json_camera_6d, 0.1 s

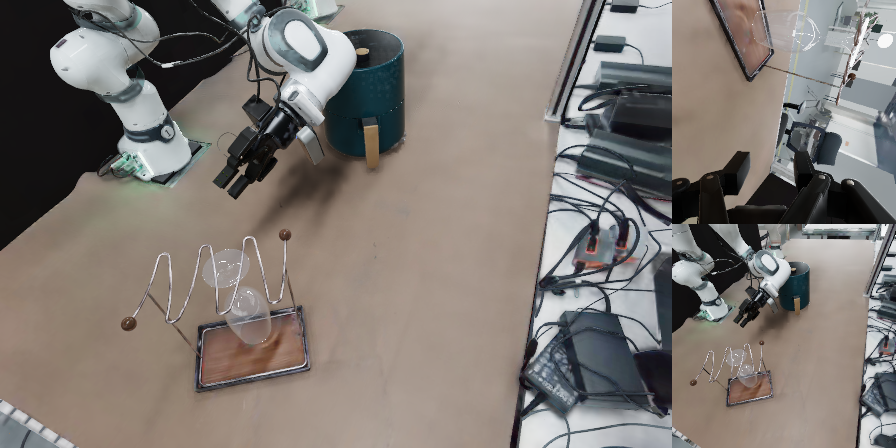R -206 -68 783, -62 78 -10, -12 -22 -97, 46. Camera 724, -10 -66 -75
{"arm": {"position": [-0.206, -0.068, 0.783], "rotation": [0.773, 0.592, -0.227, -0.119, -0.216, -0.969], "gripper": 0.046}}

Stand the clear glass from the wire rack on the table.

{"arm": {"position": [-0.221, -0.037, 0.750], "rotation": [0.760, 0.650, 0.019, 0.223, -0.233, -0.946], "gripper": 0.046}}
